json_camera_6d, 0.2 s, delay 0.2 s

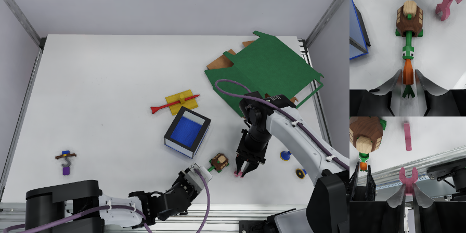R 202 159 756, -7 64 76, 90 37 -23, 11. L 73 210 817, 68 -36 64, 66 69 -31, 16. Camera 860, 0 -42 -91
{"right": {"position": [0.202, 0.159, 0.756], "rotation": [0.431, -0.669, 0.606, 0.899, 0.372, -0.230], "gripper": 0.011}, "left": {"position": [0.073, 0.210, 0.817], "rotation": [0.335, -0.629, -0.701, 0.656, 0.690, -0.305], "gripper": 0.016}}

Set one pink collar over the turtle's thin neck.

{"right": {"position": [0.142, 0.139, 0.768], "rotation": [0.670, -0.462, 0.581, 0.702, 0.649, -0.293], "gripper": 0.000}, "left": {"position": [0.073, 0.210, 0.817], "rotation": [0.337, -0.629, -0.701, 0.656, 0.691, -0.304], "gripper": 0.000}}
